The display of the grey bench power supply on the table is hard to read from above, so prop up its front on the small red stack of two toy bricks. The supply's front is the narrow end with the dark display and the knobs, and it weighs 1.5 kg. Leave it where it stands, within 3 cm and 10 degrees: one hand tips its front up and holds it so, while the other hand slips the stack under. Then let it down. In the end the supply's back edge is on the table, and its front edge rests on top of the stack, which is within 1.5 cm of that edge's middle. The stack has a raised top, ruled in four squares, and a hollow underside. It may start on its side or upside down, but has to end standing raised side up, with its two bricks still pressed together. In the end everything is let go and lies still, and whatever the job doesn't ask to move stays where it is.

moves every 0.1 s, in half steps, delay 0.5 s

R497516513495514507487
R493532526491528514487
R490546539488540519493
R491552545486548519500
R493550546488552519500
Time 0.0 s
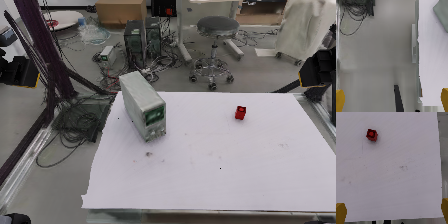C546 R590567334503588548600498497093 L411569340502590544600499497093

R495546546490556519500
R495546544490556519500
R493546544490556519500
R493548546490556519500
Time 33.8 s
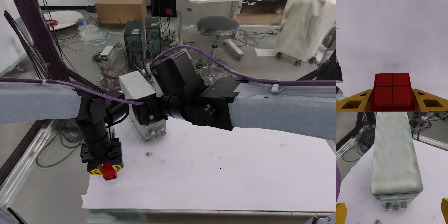C546 R493593350461558572587499549092 L457630318504599490598499522033

L504484538572484513490
R500504500 L504480538572484511490
R492508518 L504476540573484509490
R486514538 L504476540575484509490
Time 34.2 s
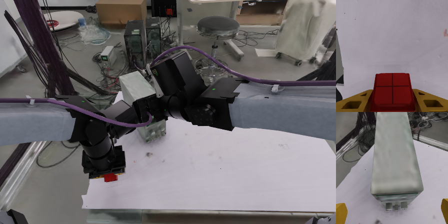C546 R493593350461558572587499549092 L459630316494599512598503520033

R477518556 L504478538573484509490
R467518566 L502482536572484511490
R463520557 L501482535574486511490
R465524546500492502500 L501480533574486511490
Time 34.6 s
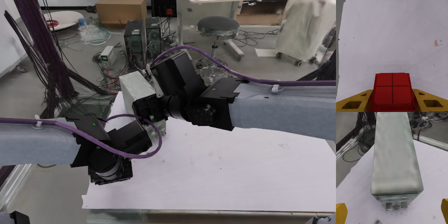C546 R493593350461558572587499548092 L462630317486592537598506521033

R470536531500492502500 L500476531571488509490
R474538522500492502500 L500472529567490508490
R477536515500490502500 L499468525560492504490
R482530510500490500500 L500466520549494500490
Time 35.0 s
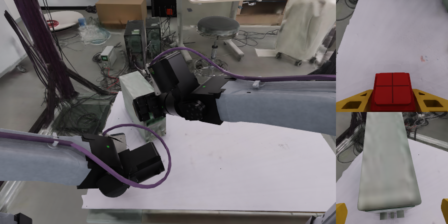C546 R492597357465559572589498545093 L465630320480577560597506525033

R487540507498492498500 L502466518543496499490
R489546504497492495500 L503468516541498500490
R490550502495492495500 L507470513537498500490
R490552502495492495500 L509470512537500500490
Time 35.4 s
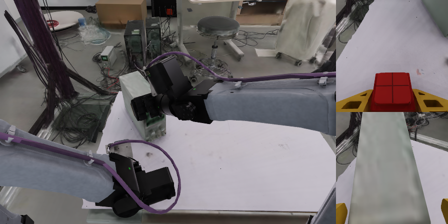C546 R490601361464558573589499545093 L466631322473559576596507529033

R492550502495492495500 L509468512535500501490
R492550502497492495500 L504468511535500503490
R492546502497492495500 L504470509531500504490
R492540502497492495500 L499470506528502504490
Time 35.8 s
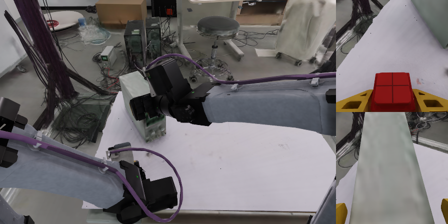C546 R489603362463556574589500545093 L466631323470548583595505531033

R490532502495492495500 L497470505522502506490
R492530502495492495500 L495470503520502506490
R492530500495492495500 L495472503518504506490
R492530500495492495500 L495474503516504507490
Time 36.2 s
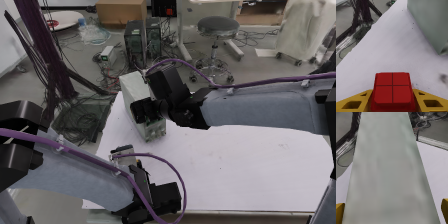C546 R489606362463556574589500545093 L468631324469540586594502533033

R492530502495492495500 L495474503516504507490
R492530502495492495500 L495474503516504507490
R494530501495492495500 L495474503516504507490
R494530501495494495500 L494476501516504507490
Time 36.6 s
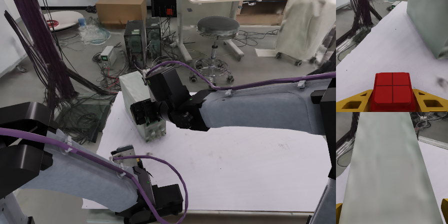C546 R489607362462556574589500546093 L468630324469537587594500534033

R492530500495494495500 L494476501516504507490
R492530500495492495500 L494478501513504505490
R492530500495492495500 L492480502511502506490
R492530500495492495500 L492482502511502506490
R492530500495492495500 L492480502511502506490
R492530500495492495500 L492482502511502506490
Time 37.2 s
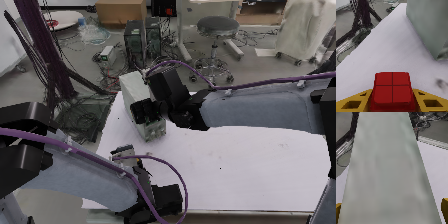C546 R489607363463556574589500545093 L468630325469536588594499534033

R492532500495492495500 L492482502511502506490
R492532500495492495500 L492482502511502506490
R494532499494492493500 L492482502511502506490
R494532499494492493500 L492482502511502506490
R494532499494492493500 L494484499509502506490
R494532499494492493500 L494490499505502505490
R494532499494492493500 L496494499
R494532499494492493500 L496498499
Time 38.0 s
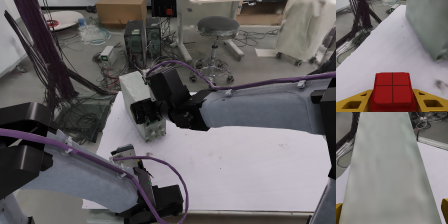C546 R489606363462556574589500545093 L468629325469535588594499533033

R494528499495494495500 L496498499
R496514499 L496498499
R498504498 L496498499
L496498499
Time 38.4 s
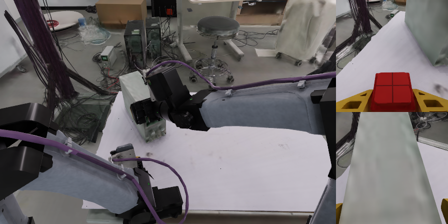C546 R489607363462556574589500546093 L468627325469531590595500533033

L496498499
L496498499
L496498499
L496498499
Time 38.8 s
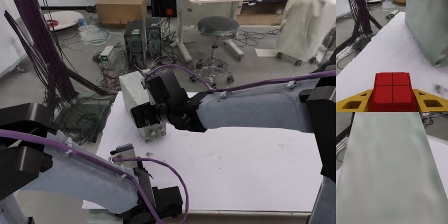C546 R488611363462559572588498548093 L468627325469531590595500532033

L496498499
hold
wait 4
R500498500500500500460
R500498500500500500460
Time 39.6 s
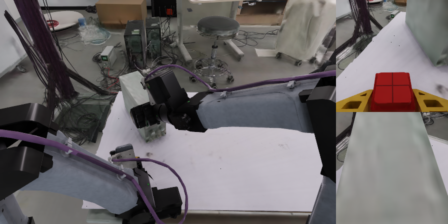C546 R488611362462559571588499548093 L467627325469531590595501532033

R500498500500500500460
R500498500500500500460
R500498500500500500460
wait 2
R500494502
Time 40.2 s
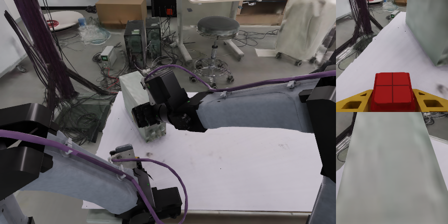C546 R488611362461559571587499548082 L467627325469531590595501532033

R499490504498500498490
R497480507493500497490
R494472511491500494490
R492462518486502493490
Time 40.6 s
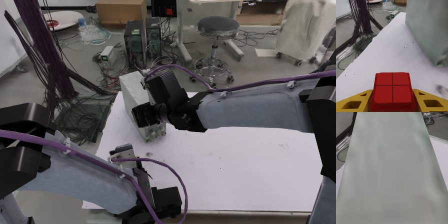C546 R488611362461559571587499548082 L467627325469531590595500532033

R490456521484502491490
R488454521482502492490 L527502513
R490452521482502492490 L554500525
R493458514487502495490 L562500530
R495460513487502495490 L573508536
R495458513487502495490 L572516540
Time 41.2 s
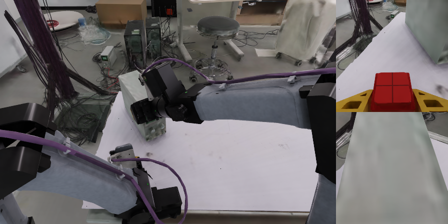C546 R487609364463563568587498549082 L467627325469531590595500532033

R494460511489502496490 L565518537
R498462509489502498490 L567516537
R498464509492502500490 L561516536
R497464507492502500490 L561518536
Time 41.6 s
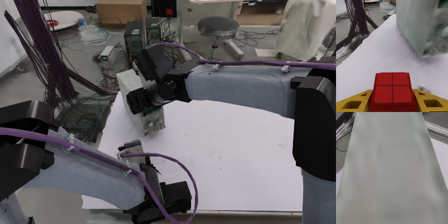C546 R485605367467571562587498549082 L474625327471531591595498531033

R499468504494502499490 L545520529
R501470504 L531524530
R502472502 L519526533499498506490
R502472502 L516526537
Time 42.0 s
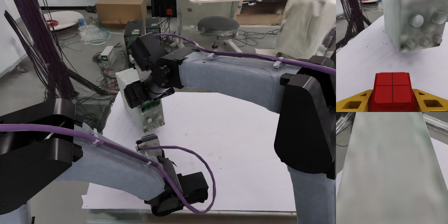C546 R484602370469576558587498549082 L485625331471531591595499531033

R504472499 L522526536
R504472501 L525524533
R502472502 L527524531
R502470502 L525524531
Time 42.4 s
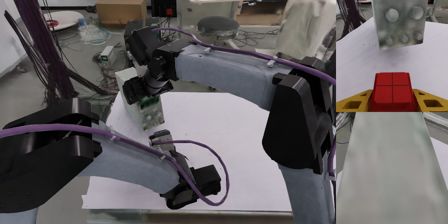C546 R483601371470578555587498550082 L491625334471531591595499531033

R502470502498504502490 L523524532
R502470502 L522524528
R502472500 L519522523
R502472500 L518522519
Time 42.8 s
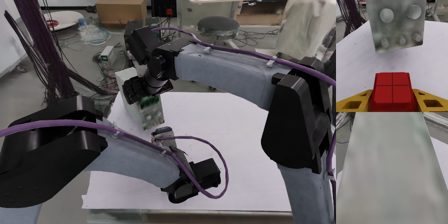C546 R483601371471578555587498550082 L492626338470531590595502531033

R502472500 L515520515
R502472500 L514520516
R502472500 L514520516
R502472500 L514520516
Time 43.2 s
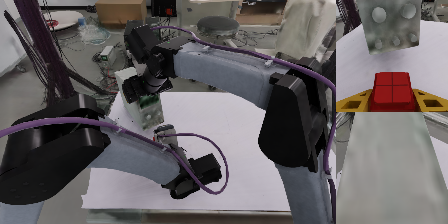C546 R483601371471579554587498550082 L493626340470531590595502531033

R502472500 L514520516
R502472500 L514520516
R502472500 L511518514
R502474498 L508512509
R502474498 L505504505
R502476500 L504500501
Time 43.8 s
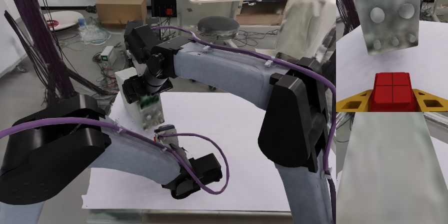C546 R483601371471579554587498550082 L493626340470531590595502531033

R500476502503502503490
R500476502503502505490
R500476502505502505490
R498476502505502505490
